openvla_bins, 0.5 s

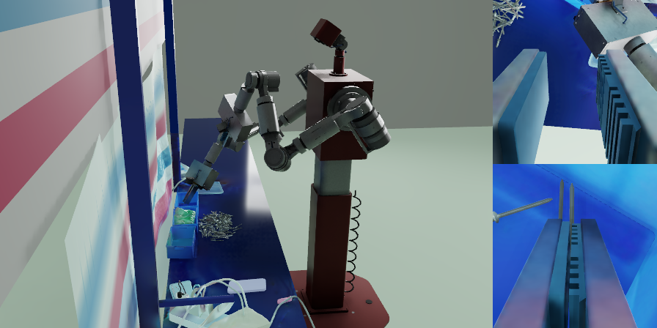R -246 151 2037, -49 87 -6, -59 -27 76, 1. L -76 -83 1748, -31 60 74, -44 -78 45, 20. Camera 866, 0 -94 -34

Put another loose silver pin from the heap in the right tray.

128 129 128 128 129 127 71 128 128 128 128 128 128 68
